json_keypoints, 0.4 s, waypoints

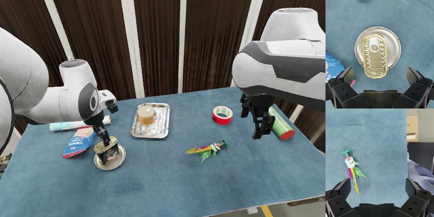R 330 -256 298, -2 -1 -100, -100 -2 2, 85. L 433 257 159, 1 1 -100, -81 -59 -1, 85. Camera -53 23 740, 74 -2 -67, -5 -100 -3
{"right": {"points": [332.2, -254.6, 417.9, 382.3, -254.9, 296.9, 277.4, -256.7, 298.9]}, "left": {"points": [432.4, 256.3, 279.0, 391.0, 226.3, 158.5, 476.0, 287.8, 159.6]}}

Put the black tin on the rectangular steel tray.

{"left": {"points": [445.6, 258.4, 259.1, 404.9, 225.3, 139.1, 485.6, 292.5, 139.2]}}
